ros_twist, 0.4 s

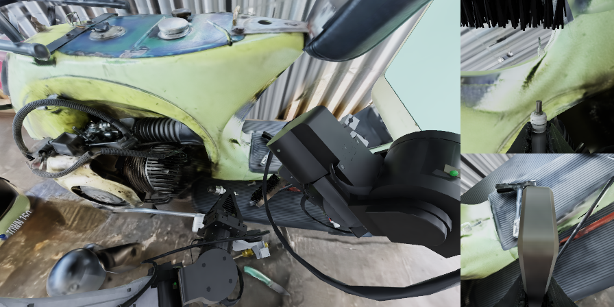R 284 -125 233, 69 -9 -72, -48 -80 -36, 11. L 255 24 160, 98 -18 -11, -1 48 -88, 11. Camera 70 16 553, 61 1 -79, 1 -100 0

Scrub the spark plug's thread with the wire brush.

right_twist: {linear: {x: 0.000, y: 0.001, z: 0.000}, angular: {x: -0.01, y: 0.00, z: 0.01}}
right_gripper: {position: 0.000}
left_twist: {linear: {x: 0.003, y: 0.006, z: 0.000}, angular: {x: 0.01, y: 0.00, z: 0.02}}
left_gripper: {position: 0.000}
